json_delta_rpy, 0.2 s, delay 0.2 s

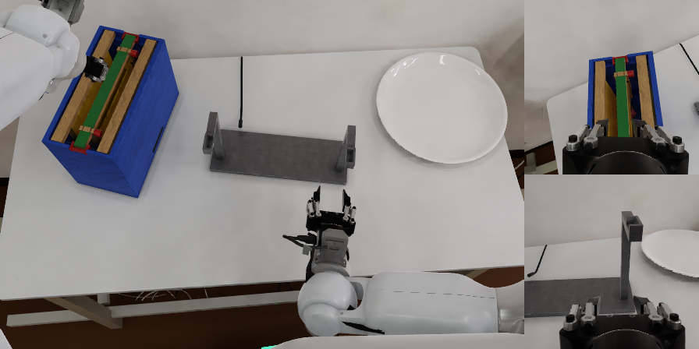R 495 -126 113, 86 -14 -49, -17 -99 -1, 50. L 674 331 295, 45 3 -89, -31 -93 -19, 36. Camera 108 26 1081, 40 -1 -91, -2 -100 0

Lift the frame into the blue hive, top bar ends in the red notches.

{"done": true}
